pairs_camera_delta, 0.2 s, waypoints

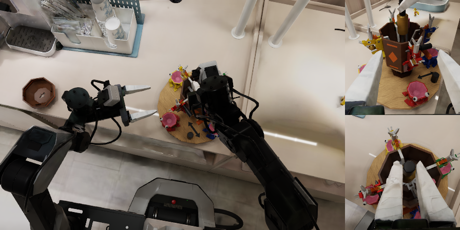R 77 -89 744, -19 -52 83, 97 -24 7, 14. L -68 -44 748, 96 -21 15, 25 93 -27, 69. Camera 935, 0 -28 -96

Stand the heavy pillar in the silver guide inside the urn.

R: position x=+4 y=-2 z=+2 rotation rx=-0.1 ry=+0.3 rz=+0.4 grip=-14 | L: grip=+1
